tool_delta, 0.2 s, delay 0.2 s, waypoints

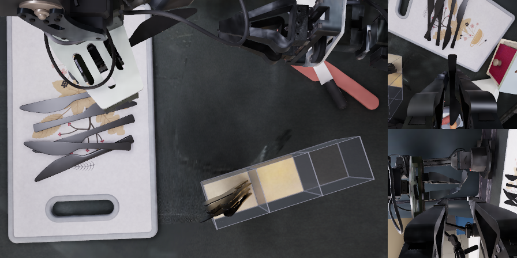R 48 488 146, -99 0 13, 0 100 -1, 26. L -102 492 112, -3 100 0, -49 -1 87, 10. Camera 709, 2 100 7, 100 -2 0

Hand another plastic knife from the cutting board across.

R499500500500500500499 L494499492501497498492
